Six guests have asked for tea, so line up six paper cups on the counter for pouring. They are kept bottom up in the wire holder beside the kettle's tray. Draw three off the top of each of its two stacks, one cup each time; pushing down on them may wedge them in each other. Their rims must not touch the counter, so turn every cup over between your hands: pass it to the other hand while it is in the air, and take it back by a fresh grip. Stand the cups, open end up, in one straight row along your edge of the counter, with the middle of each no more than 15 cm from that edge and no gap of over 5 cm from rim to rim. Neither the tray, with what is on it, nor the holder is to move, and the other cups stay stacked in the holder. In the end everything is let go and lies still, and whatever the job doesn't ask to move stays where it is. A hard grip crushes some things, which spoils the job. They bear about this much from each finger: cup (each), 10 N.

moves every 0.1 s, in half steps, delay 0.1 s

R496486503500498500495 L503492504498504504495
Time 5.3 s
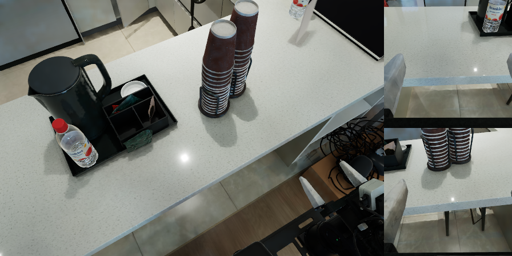C560 R570637304457506590590506543099 L425640225454508589589501546098

R494472503500498500495 L504484509496506507495
R486448509499496497495 L509472518494512512495
R479432514500494496495 L511462526493516517495
R473412531498492495495 L513450536492522523495
R468400544498492495495 L515444544490524528500
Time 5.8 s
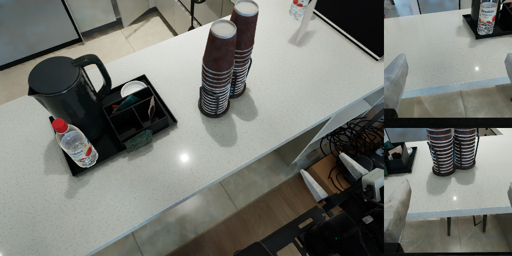C560 R567628306453508588588505546091 L426633229461507592592512538093

R463412549498490495495 L517450545492524525500
R469430547499492497495 L505460539493516521500
R472444544497494496495 L505466534494516520500
R478448552499496497500 L511466540494520520500
R478448556499494497500 L511466544495520522500
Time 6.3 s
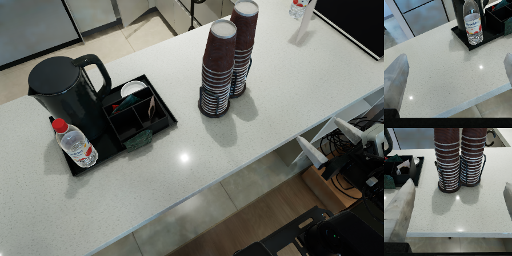C560 R559610317447511584585502553083 L430622238476505597592534521092

R483460554 L508470540496518521500
R482462556499498497500 L509472543496518521500
R478464560499494497500 L505472547497516523500
R481468553499494497500 L507478542497518519500
R486474558 L507480547499518520500
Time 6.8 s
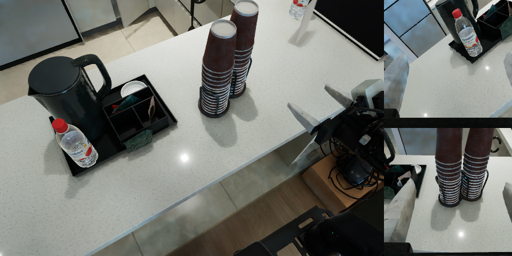C560 R553601331444514582582501557082 L432614249493505600585552504092

R485474564501496498500 L505476552500518525500
R487482552 L506486544500516518500
R491486556498496499500 L505490547501516521500
R487484563499494497500 L512486556503522529500
R494488551 L506494544500516518500
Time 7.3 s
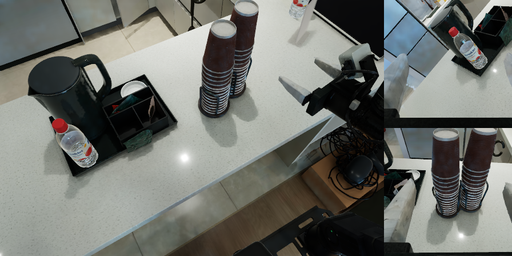C560 R550596345441515579580500560082 L434609260506502600571570494092

R495494549498498499500 L506498546501516516500
R494490555502496501500 L511492553505520525500
R493494571500496500500 L509500565504522527500
R495504570498496499500 L511508565504522527500
R496502563501496498500 L511512557506520523500
